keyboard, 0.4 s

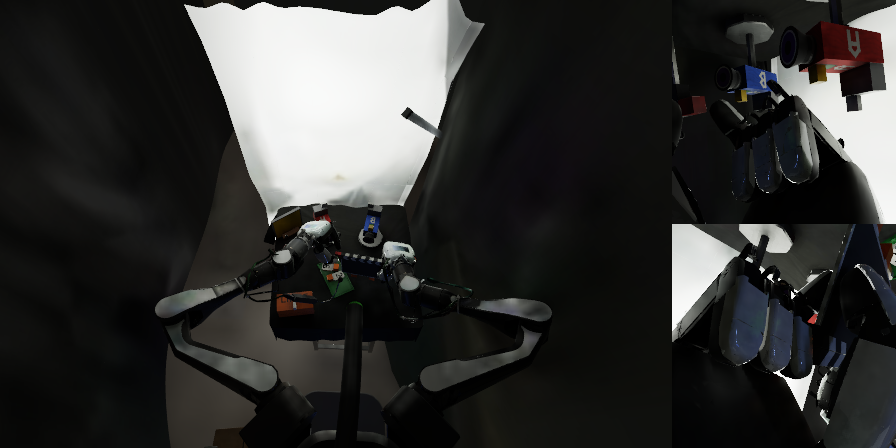R 136 1061 503, -64 76 10, -21 -6 -97, 3, tips 34 84 62, 34 56 67, 21 72 4, 37 72 -9, 51 70 -22. L -7 1009 543, 85 48 -21, 23 2 97, 28, tips 27 -100 82, 26 -45 83, 14 -73 20, 29 -74 7, 44 -78 -6. Camera 1182, -1 84 54, 100 1 0

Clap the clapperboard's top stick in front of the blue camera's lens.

R> x3 L> d9 f6 s2 k1 l1 z6
